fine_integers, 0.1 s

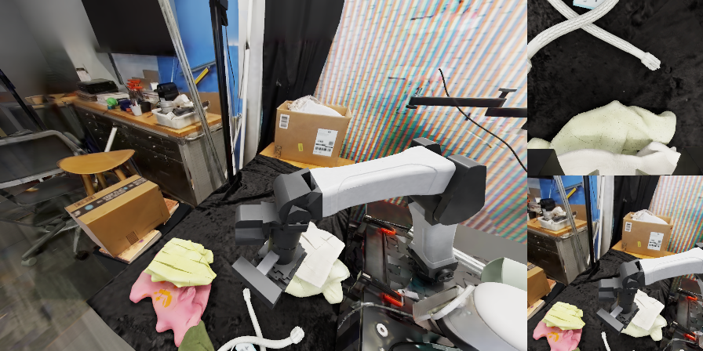R 316 227 118, 3 1 -100, 100 -4 3, 36. Camera 233 469 548, 46 -68 -57, -81 -58 4
31601,22738,11822,22489,21718,482,3556

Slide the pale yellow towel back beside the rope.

32254,23027,11800,22386,21683,889,3592
